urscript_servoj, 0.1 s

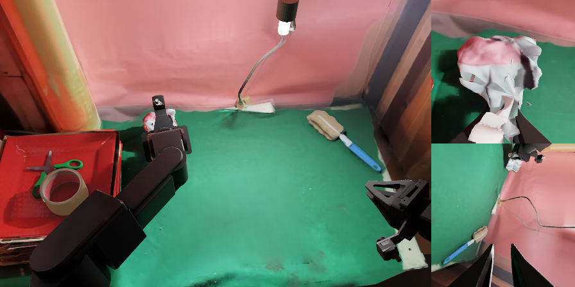R joints -70 84 78 -114 13 16 -7, 436 -316 204, 75 53 -39, 26 31 92, 20. L joints 70 -4 -74 50 69 50 -49, 688 68 59, 60 7 -80, 12 -99 0, 21. Camera 92 17 925, 55 -6 -83, -11 -99 0
servoj([-1.2209, 1.4662, 1.3571, -1.9843, 0.2298, 0.2819, -0.1285]) # right
rq_move(204) # right
servoj([1.2174, -0.0715, -1.2867, 0.8651, 1.1960, 0.8688, -0.8494]) # left
rq_move(201) # left

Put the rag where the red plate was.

servoj([1.1808, -0.1129, -1.3369, 1.1164, 1.1668, 0.9466, -0.8856]) # left
rq_move(213) # left
